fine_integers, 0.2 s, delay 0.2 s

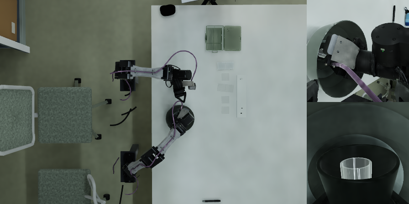R 333 15 26, 6 17 -98, 93 -38 -1, 42. L 339 164 227, 34 -76 -56, 2 -59 81, 67. Camera 173 176 1987, -1 -2 -100, 100 0 -1
33336,1484,2563,-25149,-16899,-2176,4166,33864,16416,22718,21738,2134,3714,6671

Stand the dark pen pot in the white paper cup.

33347,1448,7496,-25159,-16903,-2113,3724,33876,16415,22734,21727,2118,3737,6701
